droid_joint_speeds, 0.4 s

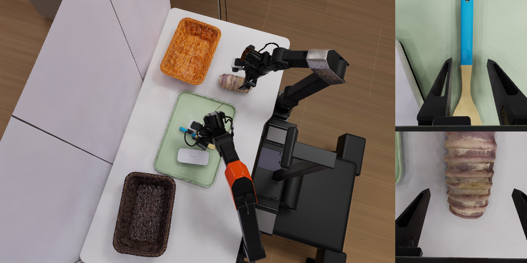R joints -2 77 -48 37 3 -5, 226 -330 82, 38 2 -93, 5 -100 0, 88. L joints -56 133 -108 37 26 -40, 347 -48 35, 55 -10 -83, -17 -99 1, 37. Camera 282 225 1260, 5 -23 -97, -96 -29 2

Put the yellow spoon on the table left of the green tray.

[0.00, 0.00, 0.00, 0.00, 0.00, 0.00, 0.07, 0.03, 0.03, 0.06, -0.12, -0.04, 0.04, 1.00]
